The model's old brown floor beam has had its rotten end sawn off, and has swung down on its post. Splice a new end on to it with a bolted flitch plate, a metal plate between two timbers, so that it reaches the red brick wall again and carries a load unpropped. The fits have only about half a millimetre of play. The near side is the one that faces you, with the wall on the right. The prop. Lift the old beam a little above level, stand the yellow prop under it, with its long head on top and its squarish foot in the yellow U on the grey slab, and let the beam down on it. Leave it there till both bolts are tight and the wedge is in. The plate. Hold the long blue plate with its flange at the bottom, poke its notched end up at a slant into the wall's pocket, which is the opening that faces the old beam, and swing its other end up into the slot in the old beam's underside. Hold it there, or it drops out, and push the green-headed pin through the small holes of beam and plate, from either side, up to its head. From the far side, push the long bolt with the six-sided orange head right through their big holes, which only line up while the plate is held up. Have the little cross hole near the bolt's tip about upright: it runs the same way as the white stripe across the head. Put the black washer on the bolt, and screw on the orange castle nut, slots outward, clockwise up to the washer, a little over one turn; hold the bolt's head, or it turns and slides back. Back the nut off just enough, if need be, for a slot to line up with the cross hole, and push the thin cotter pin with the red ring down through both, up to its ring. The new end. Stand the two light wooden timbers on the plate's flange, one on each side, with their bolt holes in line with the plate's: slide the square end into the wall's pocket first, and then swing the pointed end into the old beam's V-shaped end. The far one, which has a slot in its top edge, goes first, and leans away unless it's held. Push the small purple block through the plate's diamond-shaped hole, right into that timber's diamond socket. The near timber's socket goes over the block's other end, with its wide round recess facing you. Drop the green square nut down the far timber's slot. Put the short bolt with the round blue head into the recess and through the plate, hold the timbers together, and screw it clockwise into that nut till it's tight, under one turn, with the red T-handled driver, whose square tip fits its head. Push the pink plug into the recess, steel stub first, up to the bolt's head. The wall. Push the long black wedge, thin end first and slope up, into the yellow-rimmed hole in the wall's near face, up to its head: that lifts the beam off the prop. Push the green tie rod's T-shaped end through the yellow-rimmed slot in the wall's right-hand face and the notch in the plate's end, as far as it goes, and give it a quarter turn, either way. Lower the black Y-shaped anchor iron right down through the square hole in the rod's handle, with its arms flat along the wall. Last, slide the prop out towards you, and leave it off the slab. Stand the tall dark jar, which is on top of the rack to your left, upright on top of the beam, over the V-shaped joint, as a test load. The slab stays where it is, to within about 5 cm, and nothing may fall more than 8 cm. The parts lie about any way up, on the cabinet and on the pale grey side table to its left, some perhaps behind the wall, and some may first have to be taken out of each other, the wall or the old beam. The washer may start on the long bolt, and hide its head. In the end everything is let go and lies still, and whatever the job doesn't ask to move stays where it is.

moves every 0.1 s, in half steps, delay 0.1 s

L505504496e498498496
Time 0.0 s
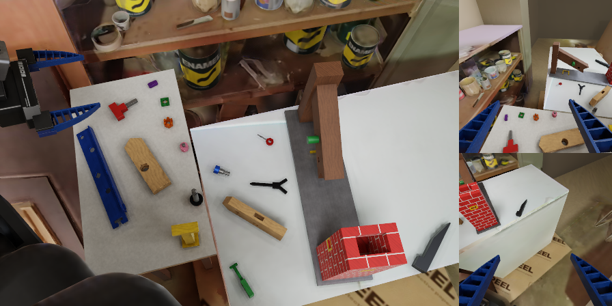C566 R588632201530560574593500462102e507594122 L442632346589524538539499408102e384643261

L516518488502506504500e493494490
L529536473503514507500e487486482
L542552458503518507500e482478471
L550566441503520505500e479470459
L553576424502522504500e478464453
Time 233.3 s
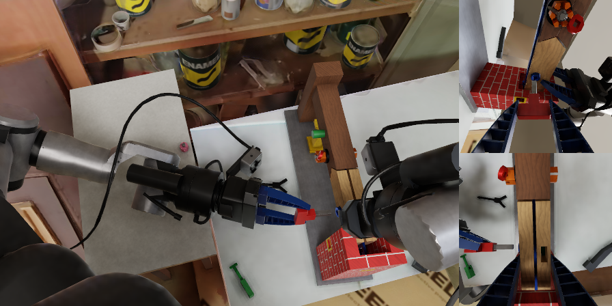C566 R556657293495596527599502510040e575594213 L535660294596491474498403525044e410635317

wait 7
L504500500
L507500501503498501490
L509500500504498500490
L508498498
L506500499503500501490
L507500501
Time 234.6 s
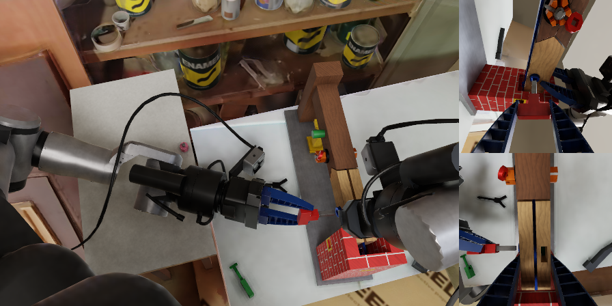C566 R556657293495596527599502510040e575594213 L537660293596492474498403523044e411636317

L510498502
L507500501
L507500501
L507502501
L509502500
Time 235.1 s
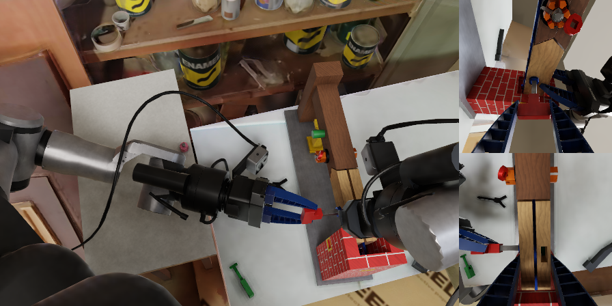C566 R556657293495596527599502510040e575594213 L539660294596492474498402522044e412636317

L509502500
L509500500
L507500501
L509502500
L509502500
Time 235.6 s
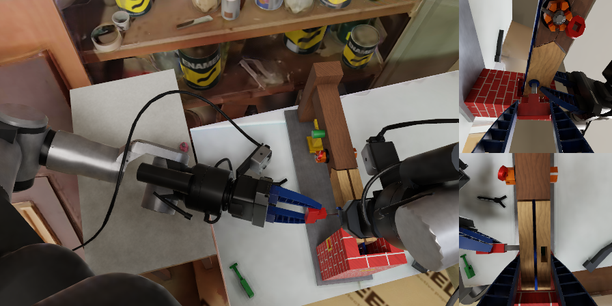C566 R556657293495596527599502510040e575594213 L540660294596492474498402522044e413636317

L500500500
hold
hold
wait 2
L499500503516500501490
L501502502533500504490
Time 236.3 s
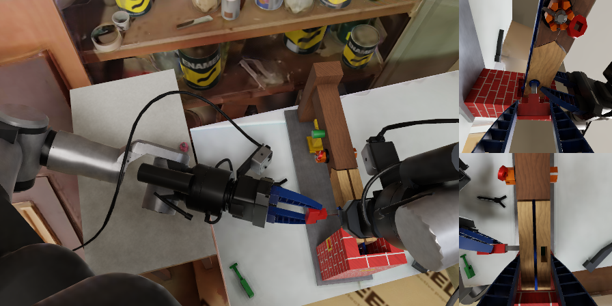C566 R556657293495596527599502510040e575594213 L540660294596494474499402518044e413636318

L501500502540500505490
L501500502540502505490
L501500502537502504490
L501500502537500504490
L501500502539500504490
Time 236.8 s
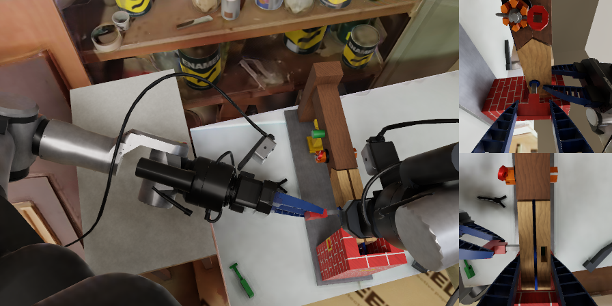C566 R556657293495596527599502510040e575594213 L540660294596508473503402481044e411632320

L501500502539500504490
L501500502537500504490
L501500502537500504490
L501500502539500504490
L501500502539500504490
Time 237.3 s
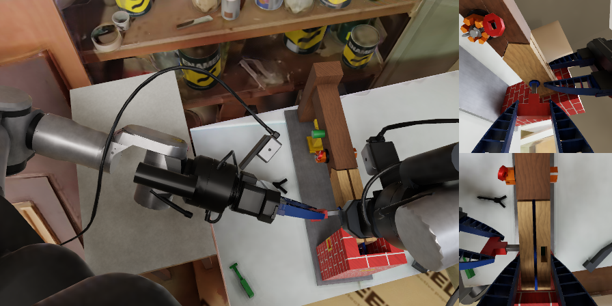C566 R556657293495596527599502510040e575594213 L541661294595520478506415448044e411629322

L501500502539500504490
L501500502539500504490
L501500502537500504490
L500500500537500504490
L500500500539500504490
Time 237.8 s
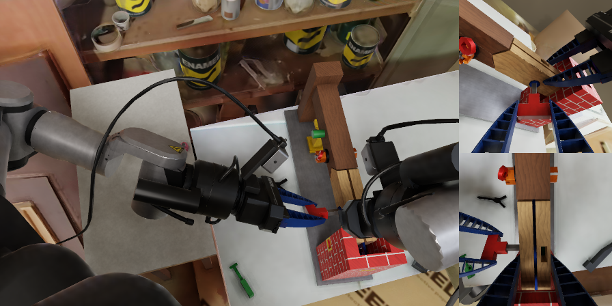C566 R556657293495596527599502510040e575594213 L541661294594530487509439421044e412628323

L501500502539500504490
L503500501539500504490
L503500501539500504490
L501500502537500504490
L501498502537500504490
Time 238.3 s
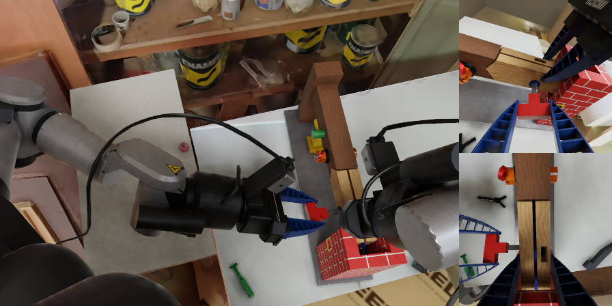C566 R556657293495596527599502510040e575594213 L541661295593536499511471405044e417629324

L503500501539500504490
L503500501539500504490
L503500501537500504490
L503498501537500504490
L501498502539500504490
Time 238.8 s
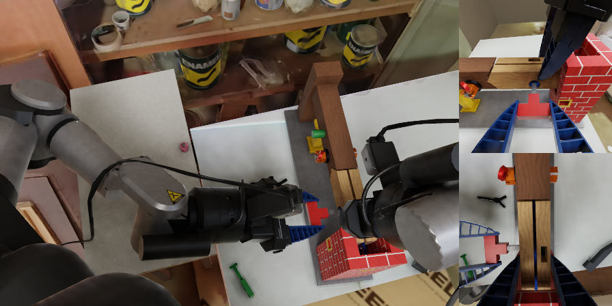C566 R556657293495596527599502510040e575594213 L541661295592538513511507401044e424631324

L500500500539500504490
L502500499539500504490
L503500501537500504490
L503500501537500504490
L503498501539500504490
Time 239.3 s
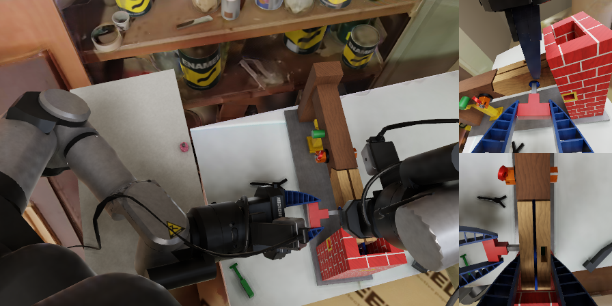C566 R556657293495596527599502510040e575594213 L541660295590534526509542410044e430635322

L502500499539500504490
L502500499537500504490e514520482
L502500499537502504490e511520481
L500500500537500503490
L500500500539500504490
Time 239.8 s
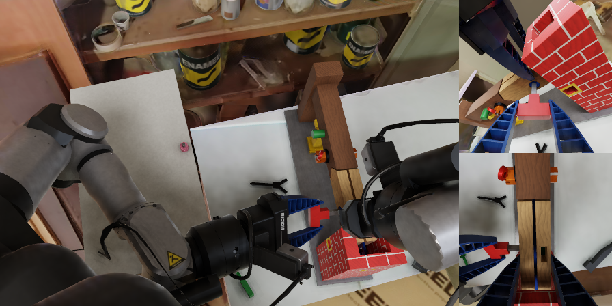C566 R556657293495596527599502510040e575594213 L541660295589527536507572431044e436639318

L502500499539500504490
L502500499539500504490
L502500499539500504490
L502500499537502504490
L502500499537502504490
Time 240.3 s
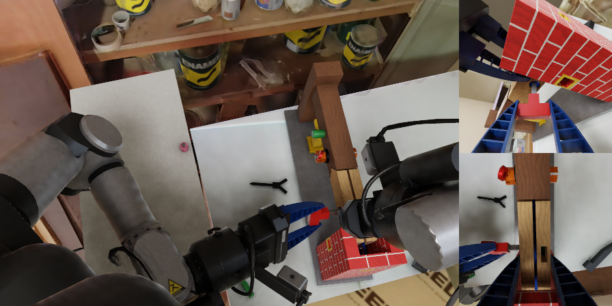C566 R556657293495596527599502510040e575594213 L541660295589515543503592461044e440641315

L502500499539500504490e505512487
L502500499539500504490e504514485
L500500500537500503490
L500500500537500503490
L502500499539500504490
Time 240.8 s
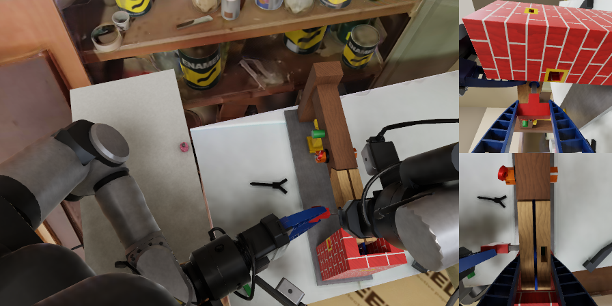C566 R556657293495596527599502510040e575594213 L541660295589502546500600495044e442643313

L502500499539500504490
L502500499523500502490
L500500500507500501490e494504496
Le492504497
hold
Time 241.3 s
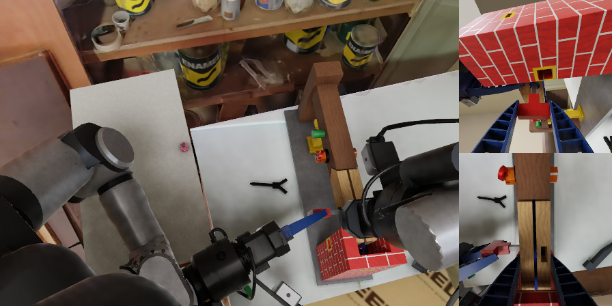C566 R556657293495596527599502510040e575594213 L541660295588496546498599512044e443643312

hold
hold
L490500498494500501490
L480500496488498499490
L486502498472496498490
L493502499458498495490
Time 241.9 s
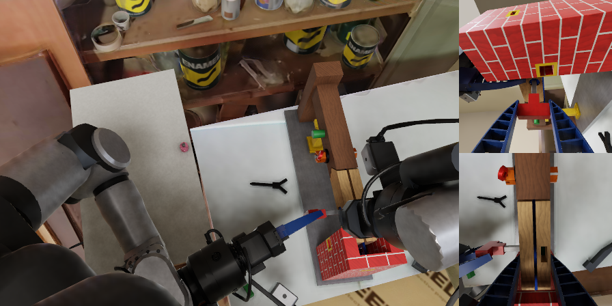C566 R556657293495596527599502510040e575594213 L539660295588500548499600502044e440644312

L498498501448500493490
L498500501445500495490e469504499
L500498500445500495490e466506498
L498502501444498493490
L498500501444498493490
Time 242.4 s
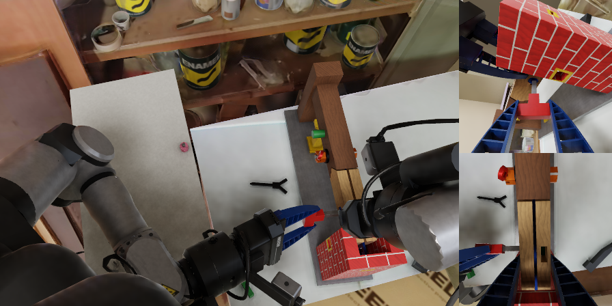C566 R556657293495596527599502510040e575594213 L539660295588519543504588453044e434644313

L500500500444500493490
L501496502446500493490
L499498503445498495490
L499498503445498495490e465492505
L501496502446500493490e461492505
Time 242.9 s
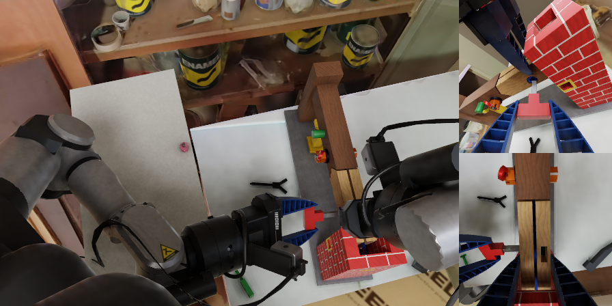C566 R556657293495596527599502510040e575594213 L539661294590534529508552415044e427641316

L499500503444498493490
L499498503445498495490
L499496503455500495490
L500498504467500496490
L499502503482498500490
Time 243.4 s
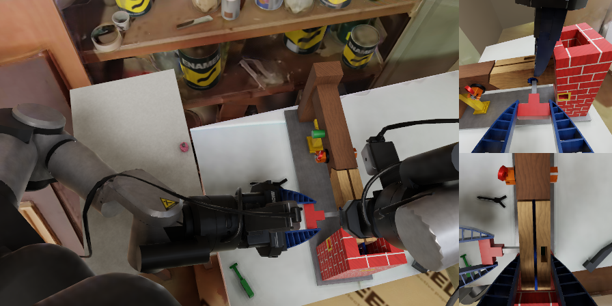C566 R556657293495596527599502510040e575594213 L539661294591538512509509401044e419637318

hold
hold
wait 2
L502500499
L506500499
L507500501
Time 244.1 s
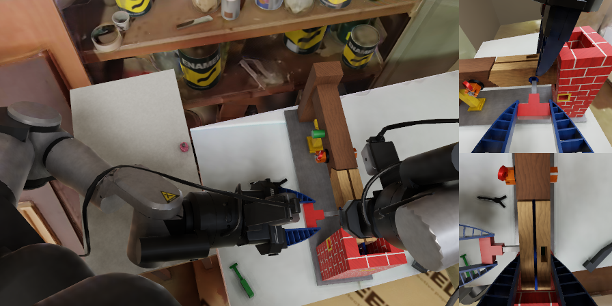C566 R556657293495596527599502510040e575594213 L539661294591539512510507401044e419637318

L508500503
L508500503
L507498501
L500500500
hold
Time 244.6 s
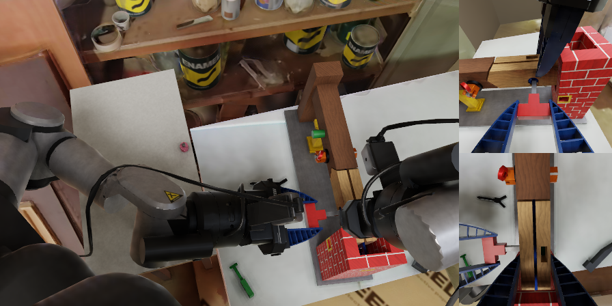C566 R556657293495596527599502510040e575594213 L540661294591539513511507401044e420637318

hold
hold
hold
L498498501501500502490
L495498504
L497496504
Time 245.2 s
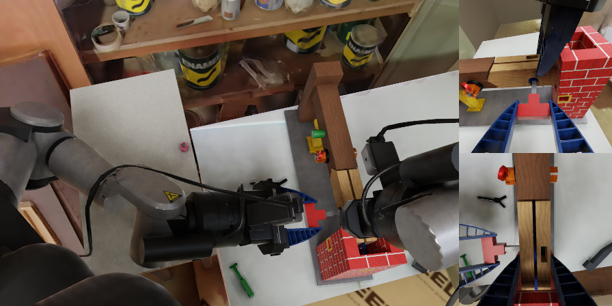C566 R556657293495596527599502510040e575594213 L539661294591540513511507401044e420637319

hold
hold
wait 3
L503500501501500502490
L505500502
L507500501
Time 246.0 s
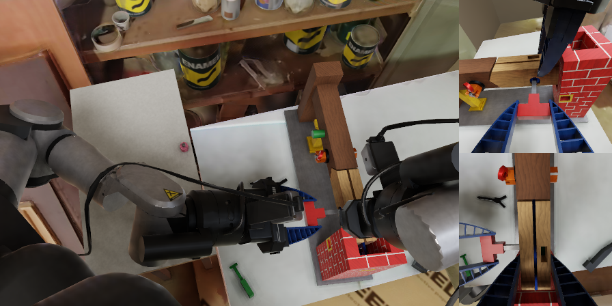C566 R556657293495596527599502510040e575594213 L540660295591540513510508401044e420636319

L507502501
L507502501
L500500500
hold
hold
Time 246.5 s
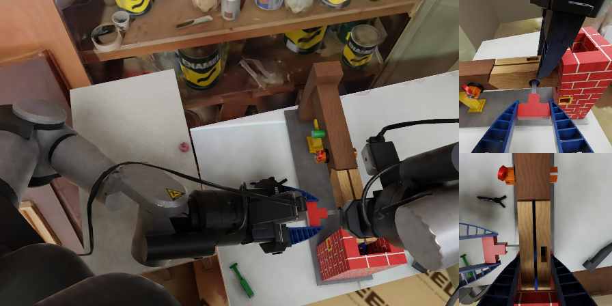C566 R556657293495596527599502510040e575594213 L540660295591541513510508401044e421636319

hold
hold
L498502501
L496502500
L496502500
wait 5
L502502499501500502490
L504502498
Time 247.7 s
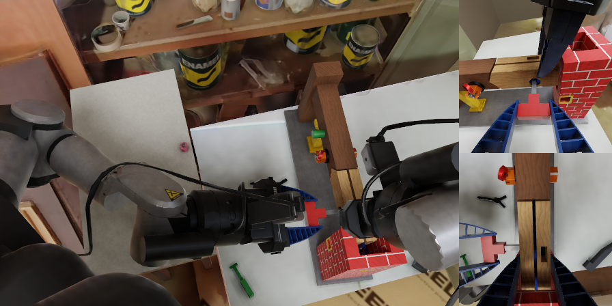C566 R556657293495596527599502510040e575594213 L540661295590541513511508401044e420636319

L506500499
L500500500
hold
L500500500
L500500500
L500498500
L499496498
L500496500
L503500501
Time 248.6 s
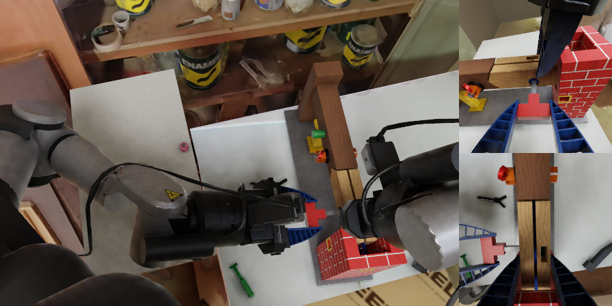C566 R556657293495596527599502510040e575594213 L540661294590541513510508401044e421636319

L504500503
L504500503
L507498501
L509498500
L508500503
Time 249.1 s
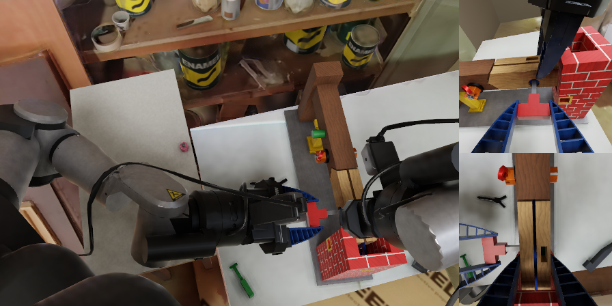C566 R556657293495596527599502510040e575594213 L541660295590541513510508401044e422636319

L507500501
L505500502
hold
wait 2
L501500502516500501490
L500500500532498503490
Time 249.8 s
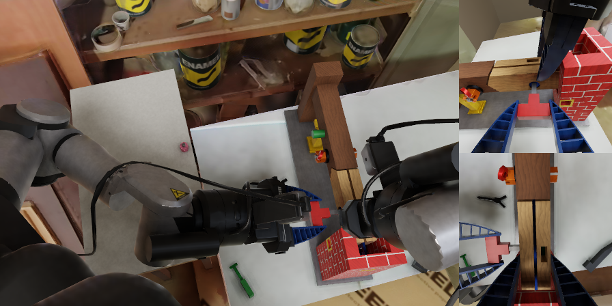C566 R556657293495596527599502510040e575594213 L542660295590541515510513401044e424637319

L500500500537498503490
L500500500537500503490
L501500502537500504490
L501500502537500504490
L503500501537500504490
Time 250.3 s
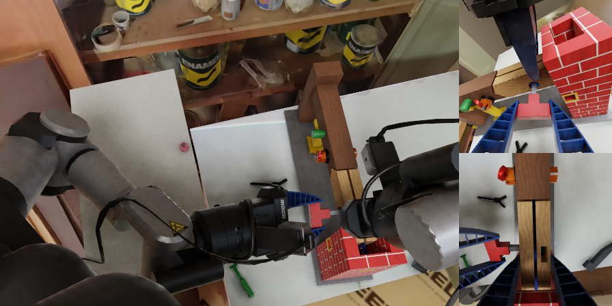C566 R556657293495596527599502510040e575594213 L542660295589536528509547412044e429641316

L501500502537500504490
L500500500537500503490e515518480
L500500500537500503490e512518479
L500500500537498504490
L501500502537498504490
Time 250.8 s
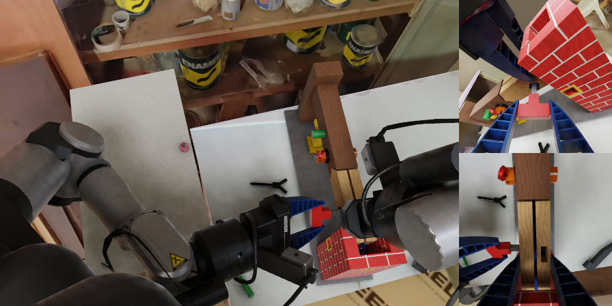C566 R556657293495596527599502510040e575594213 L542660295588527540507575434044e434644312

L501500502537500503490
L501500502539500504490
L500500500539500504490
L500498500537500504490
L500498500530500503490
